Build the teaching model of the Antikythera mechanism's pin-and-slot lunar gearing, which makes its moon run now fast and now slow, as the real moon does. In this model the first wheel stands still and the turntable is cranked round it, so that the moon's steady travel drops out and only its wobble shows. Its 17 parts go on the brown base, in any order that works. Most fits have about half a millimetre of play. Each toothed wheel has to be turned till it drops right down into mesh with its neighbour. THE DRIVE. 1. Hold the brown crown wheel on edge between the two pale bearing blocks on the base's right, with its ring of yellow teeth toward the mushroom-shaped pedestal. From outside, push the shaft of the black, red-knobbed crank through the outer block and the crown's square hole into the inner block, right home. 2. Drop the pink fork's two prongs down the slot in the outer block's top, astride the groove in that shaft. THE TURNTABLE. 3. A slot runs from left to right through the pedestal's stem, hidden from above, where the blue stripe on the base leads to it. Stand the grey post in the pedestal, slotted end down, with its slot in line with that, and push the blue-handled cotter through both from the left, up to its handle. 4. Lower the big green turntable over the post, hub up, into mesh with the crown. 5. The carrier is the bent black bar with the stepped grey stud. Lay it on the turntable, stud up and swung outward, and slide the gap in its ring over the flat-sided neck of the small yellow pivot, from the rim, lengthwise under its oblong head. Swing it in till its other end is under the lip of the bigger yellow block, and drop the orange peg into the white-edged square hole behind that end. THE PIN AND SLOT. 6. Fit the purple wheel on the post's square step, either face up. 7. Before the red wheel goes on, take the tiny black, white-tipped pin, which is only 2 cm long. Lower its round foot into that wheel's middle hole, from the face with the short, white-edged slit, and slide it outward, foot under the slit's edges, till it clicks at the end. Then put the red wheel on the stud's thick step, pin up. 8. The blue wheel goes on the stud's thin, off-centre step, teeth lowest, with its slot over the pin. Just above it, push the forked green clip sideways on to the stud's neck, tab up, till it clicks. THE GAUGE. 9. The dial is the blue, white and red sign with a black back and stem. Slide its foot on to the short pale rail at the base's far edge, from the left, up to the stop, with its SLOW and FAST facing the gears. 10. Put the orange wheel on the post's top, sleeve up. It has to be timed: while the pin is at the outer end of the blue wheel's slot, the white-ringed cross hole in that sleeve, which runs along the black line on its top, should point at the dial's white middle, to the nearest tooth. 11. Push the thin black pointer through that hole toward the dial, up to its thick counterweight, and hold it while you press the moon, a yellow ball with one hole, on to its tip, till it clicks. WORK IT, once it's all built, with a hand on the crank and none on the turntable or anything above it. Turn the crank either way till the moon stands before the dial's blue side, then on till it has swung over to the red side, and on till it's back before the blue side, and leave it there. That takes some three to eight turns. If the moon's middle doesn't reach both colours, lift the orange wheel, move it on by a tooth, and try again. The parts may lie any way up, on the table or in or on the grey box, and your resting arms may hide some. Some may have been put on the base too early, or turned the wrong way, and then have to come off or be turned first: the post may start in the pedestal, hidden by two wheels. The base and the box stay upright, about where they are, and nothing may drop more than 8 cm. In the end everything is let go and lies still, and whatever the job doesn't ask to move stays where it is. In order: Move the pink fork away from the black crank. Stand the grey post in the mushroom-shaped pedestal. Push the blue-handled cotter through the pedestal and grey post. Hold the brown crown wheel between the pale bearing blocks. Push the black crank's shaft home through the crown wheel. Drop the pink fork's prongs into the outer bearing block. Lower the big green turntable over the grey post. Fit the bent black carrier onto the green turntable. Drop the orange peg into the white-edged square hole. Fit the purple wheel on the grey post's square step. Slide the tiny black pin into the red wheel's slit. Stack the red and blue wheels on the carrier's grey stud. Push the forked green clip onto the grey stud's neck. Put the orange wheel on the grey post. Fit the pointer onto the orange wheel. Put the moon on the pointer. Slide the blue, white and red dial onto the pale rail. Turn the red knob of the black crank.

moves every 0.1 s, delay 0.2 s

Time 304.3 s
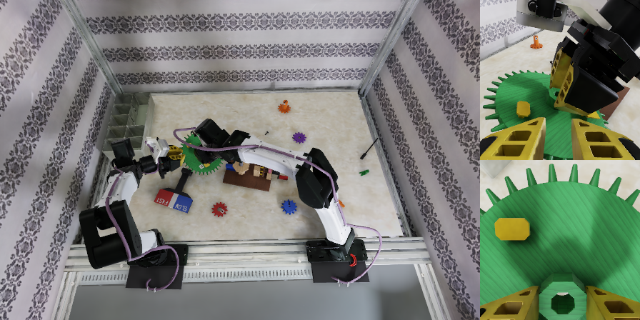C560 R464707372452578540574511566030 L449694365585522548549499413017

R533491461488518490490
R535488460488519490490
R538488461489520489490
R542488462490520488490
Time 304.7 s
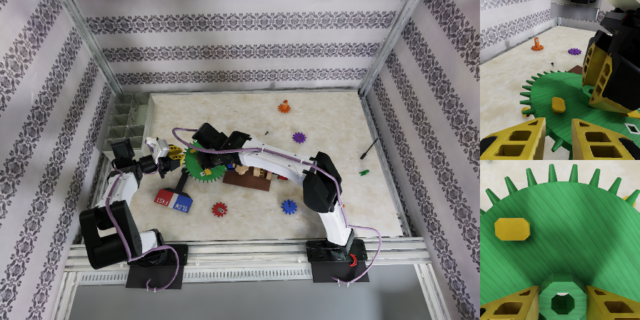C560 R468703362460584535583517554030 L449694365585521548549500413017

R546487463490521487490 L499502500
R546486466492520487490 L499502500
R552487471492520485490 L499502500
R559489474492521482490 L500502500
